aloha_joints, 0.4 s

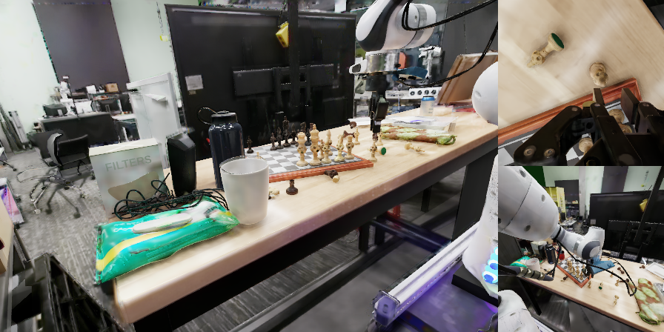R joints -18 -21 -5 -150 0 130 -69, 372 -153 110, 0 1 -100, -72 70 0, 27. Camera -70 582 273, 82 -48 -31, -53 -84 -9
[-0.310, -0.372, -0.091, -2.620, -0.004, 2.262, -1.199, 0.31]

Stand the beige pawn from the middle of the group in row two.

[-0.309, -0.341, -0.093, -2.635, -0.001, 2.309, -1.204, 0.32]
